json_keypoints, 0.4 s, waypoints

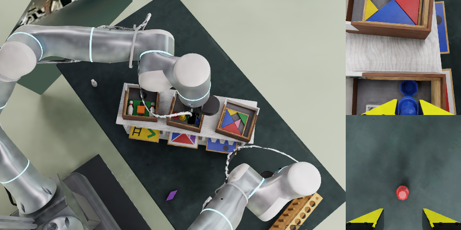R 743 -418 88, -5 9 -99, 86 51 0, 35. L 659 -44 248, 7 -8 -99, -77 -64 -1, 16. Camera 362 -313 1533, 17 23 -96, 81 -59 0
{"right": {"points": [749.5, -429.3, 207.0, 719.3, -432.2, 87.7, 766.8, -403.9, 87.8]}, "left": {"points": [650.9, -35.2, 367.6, 645.8, -55.7, 248.1, 673.0, -32.8, 248.3]}}

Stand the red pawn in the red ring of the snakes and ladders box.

{"right": {"points": [742.3, -420.1, 180.0, 714.5, -421.5, 60.6, 757.5, -396.0, 60.8]}, "left": {"points": [654.2, -41.1, 341.8, 654.9, -56.8, 222.4, 670.2, -44.0, 222.5]}}
